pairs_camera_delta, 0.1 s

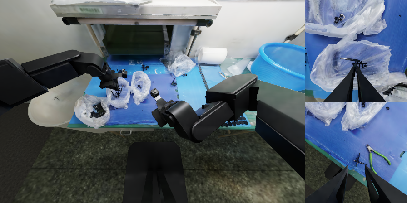R 31 55 414, -27 11 96, 81 -51 29, 41. L -209 -76 499, 17 45 88, 11 87 -47, 8. Base. Camera 469, 0 -49 -87

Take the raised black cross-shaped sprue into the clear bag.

R: position x=+1 y=+2 z=+3 rotation rx=-0.3 ry=+0.2 rz=+0.3 grip=+1 | L: position x=+1 y=+9 z=+5 rotation rx=-1.0 ry=+0.2 rz=-0.1 grip=-8
